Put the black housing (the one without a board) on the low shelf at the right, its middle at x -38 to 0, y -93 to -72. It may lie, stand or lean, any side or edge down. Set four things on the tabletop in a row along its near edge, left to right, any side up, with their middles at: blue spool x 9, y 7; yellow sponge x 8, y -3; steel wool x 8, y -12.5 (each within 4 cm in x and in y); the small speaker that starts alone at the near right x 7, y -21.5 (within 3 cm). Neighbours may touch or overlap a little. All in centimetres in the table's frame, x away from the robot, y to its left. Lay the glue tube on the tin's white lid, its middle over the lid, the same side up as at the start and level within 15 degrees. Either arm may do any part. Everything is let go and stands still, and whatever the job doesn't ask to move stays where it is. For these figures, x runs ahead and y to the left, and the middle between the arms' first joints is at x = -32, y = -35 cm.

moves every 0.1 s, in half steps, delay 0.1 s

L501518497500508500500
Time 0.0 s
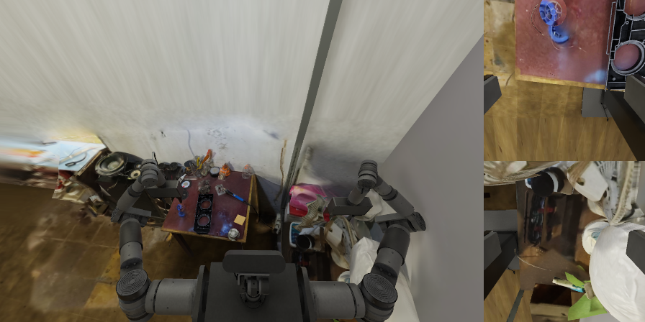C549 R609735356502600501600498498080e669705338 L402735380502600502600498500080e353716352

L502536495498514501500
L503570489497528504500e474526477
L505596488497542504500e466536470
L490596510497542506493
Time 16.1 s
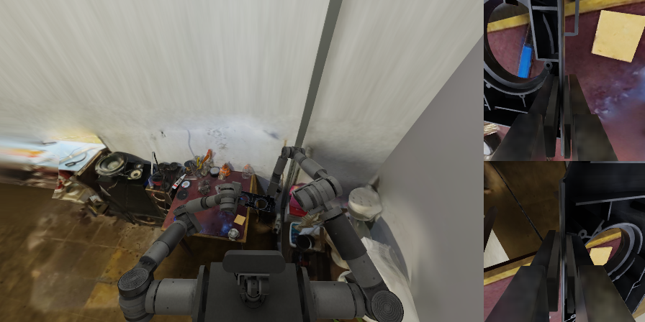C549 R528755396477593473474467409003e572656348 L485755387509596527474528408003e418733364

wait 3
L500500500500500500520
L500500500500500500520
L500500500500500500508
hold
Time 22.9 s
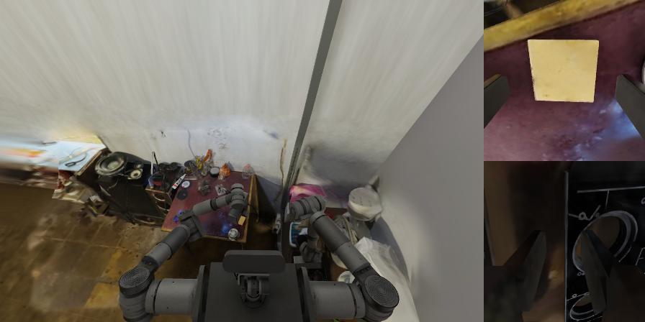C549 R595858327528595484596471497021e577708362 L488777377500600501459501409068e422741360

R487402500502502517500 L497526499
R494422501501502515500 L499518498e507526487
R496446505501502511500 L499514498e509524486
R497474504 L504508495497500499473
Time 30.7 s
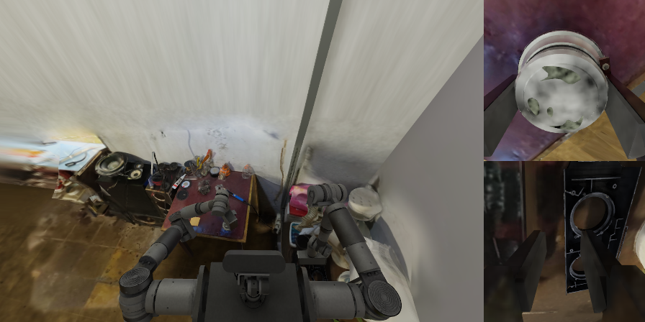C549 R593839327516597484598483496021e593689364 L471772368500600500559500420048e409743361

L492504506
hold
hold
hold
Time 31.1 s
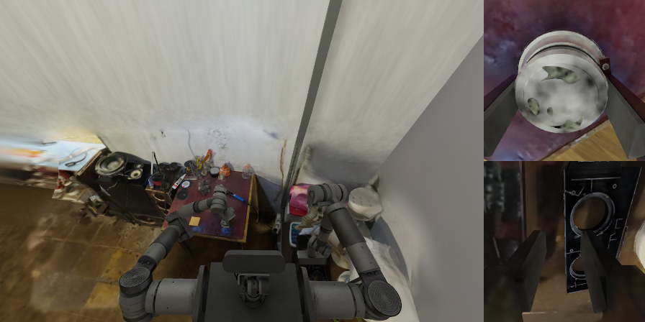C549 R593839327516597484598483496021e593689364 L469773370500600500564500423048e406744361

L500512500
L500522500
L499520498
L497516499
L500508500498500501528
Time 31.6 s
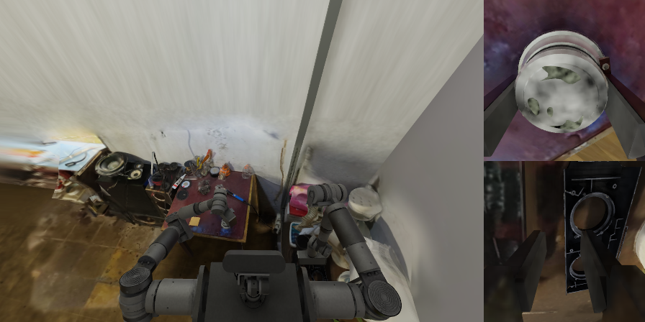C549 R593839327516597484598483496021e593689364 L469776370500600501564500423048e405745360

L500502500498500501528e507508496
L500500500500500500514e507508496
hold
hold
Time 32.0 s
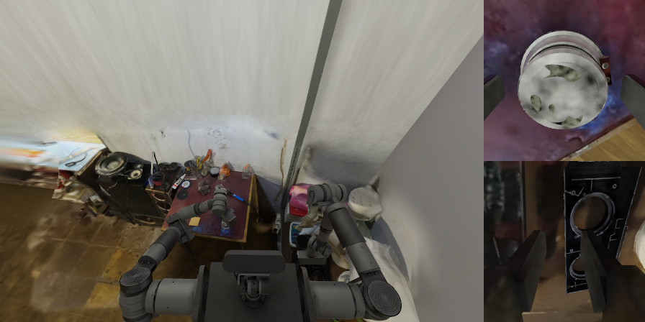C549 R593839327516597484598483496021e593689364 L469777370500600500564500423075e406746360

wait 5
L500480500
L500462500
L485452526502490499500
L466452552502480499500
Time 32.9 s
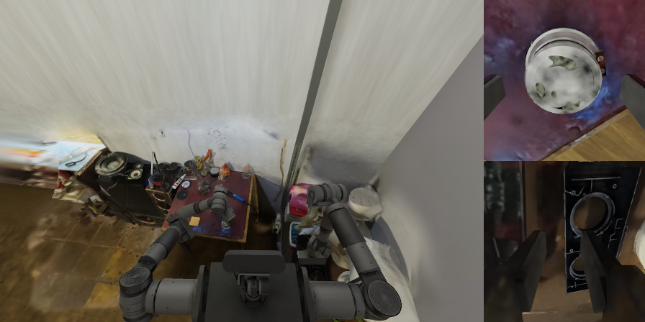C549 R593839327516597484598483496022e593689364 L468771372500600500566500425075e405743361

L446464578500468500500
L432474595500462500500e440454516
L425478598500460500500e437452513
L422478600501458502500
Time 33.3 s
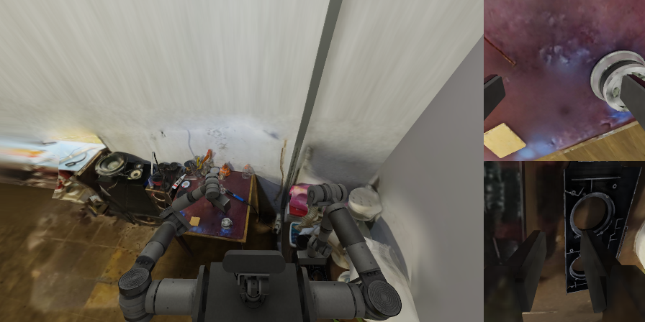C549 R593839327516597484598483496021e593689364 L458766387501600500580499441075e399736363

L425478598501460502500
L425480598501460502500
L427480597500460500500
L429480597500460500500
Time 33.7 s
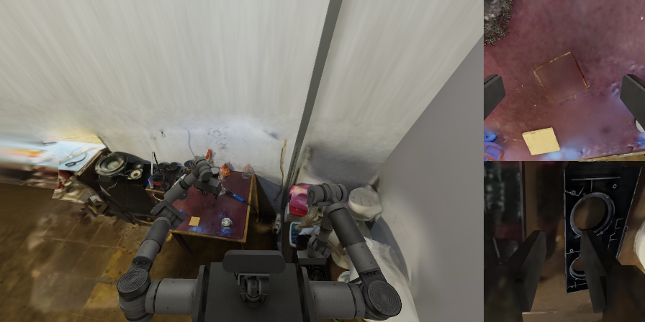C549 R593839327516597484598483496021e593689364 L443762408500600500594500467075e391728365

L445496579500472500505
L459512563500484500505
L473518539500492500500e513504500
L486520521e517516498
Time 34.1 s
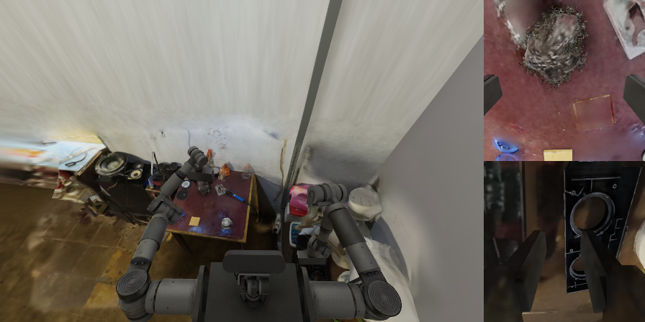C549 R593839327516597484598483496021e593689364 L432762423500600501599500484079e390721366

L502514508
L500506500
hold
hold
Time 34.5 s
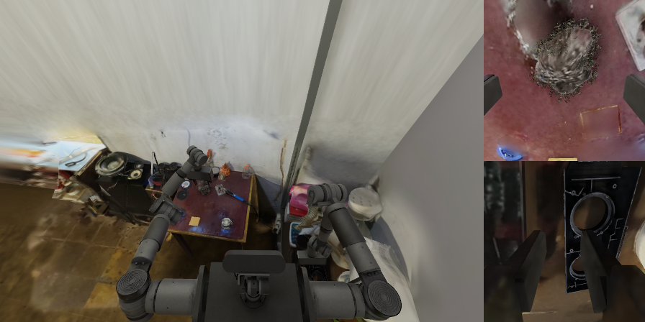C549 R593839327516597484598483496022e593689364 L431764425500600500599500485079e391723366

hold
L501518497
L502538495
L502552495
L501558497
L499550498
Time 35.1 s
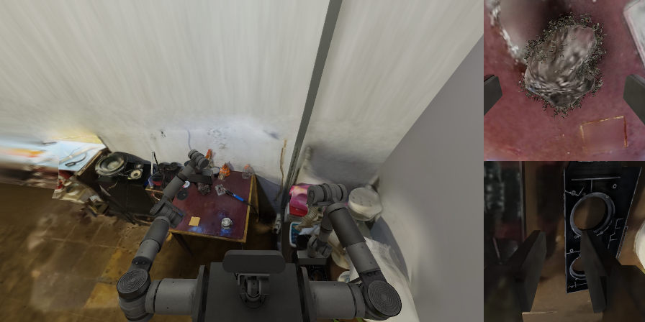C549 R593839327516597484598483496022e593689364 L431772425501600501599499485079e391728365

L498542496e506534490
L499522498500500500460e508522494
L503508496500502500460
L500502500500502500469
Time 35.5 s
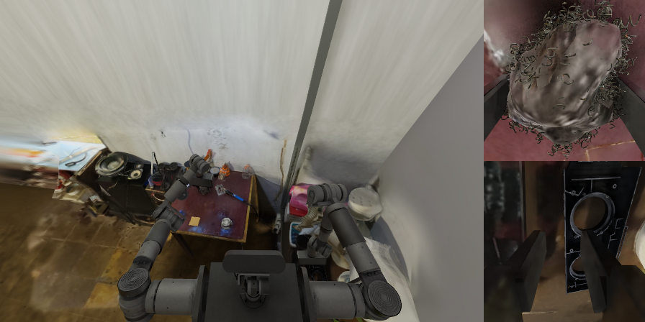C549 R593839327516597484598483496022e593689364 L431779425500600500599500485054e391733363

L500500500500500500483
L500500500500500500484
L500500500500500500484
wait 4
L502478499
L501458497
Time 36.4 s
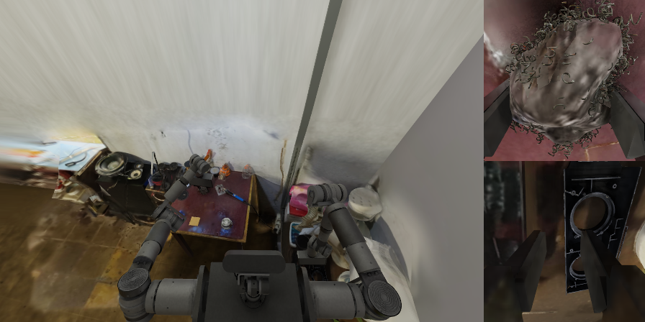C549 R593839327516597484598483496022e593689364 L431778424500600500599500484047e391733363

L512460458500502500490
L524470417500504500490
L532490390500508500490
L535500375502510499490
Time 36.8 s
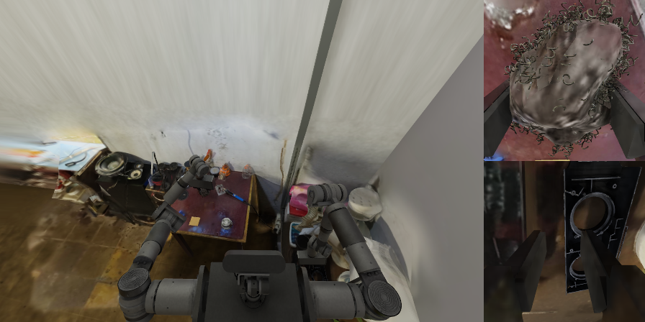C549 R593839327516597484598483496022e593689364 L434770413499600500599501483047e391736362

L537504369501510497490
L537504369499510498490e492540481
L537502381499510498490e488518490
L524502399501508502490
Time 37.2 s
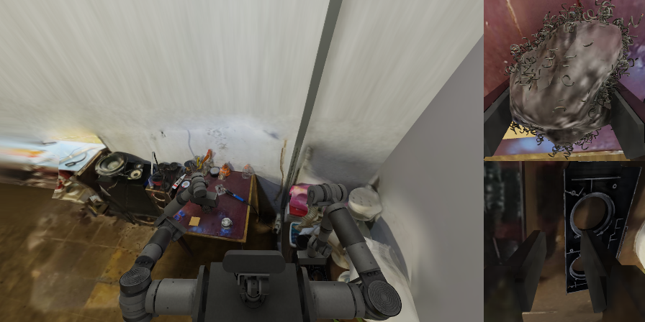C549 R593839327516597484598483496022e593689364 L442770385501600500597499477047e391747358

L519500429
L515500456e480484506
L507500478e471476509
L492498498
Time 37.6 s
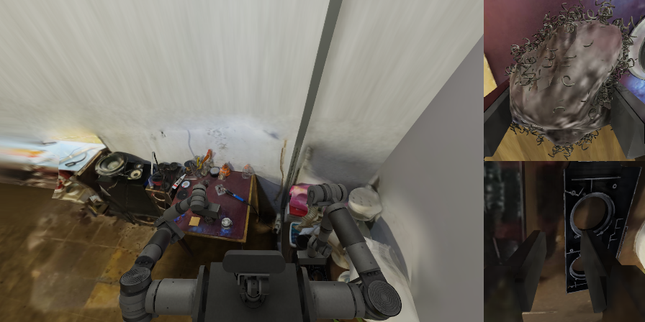C549 R593839327516597484598483496022e593689364 L446771372501600500597499474047e390748357

L498500501
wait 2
L500518500
L500536500
L497540499e467500493
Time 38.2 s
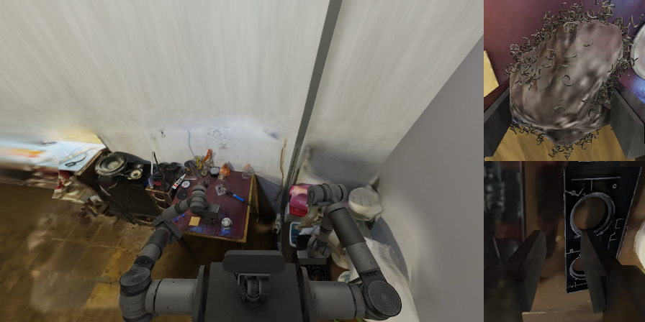C549 R593839327516597484598483496022e593689364 L446772372500600501597500475047e388747357

L497532499e466492495
L492516502499500503529
L497506499500500500529
L500502500500500500514
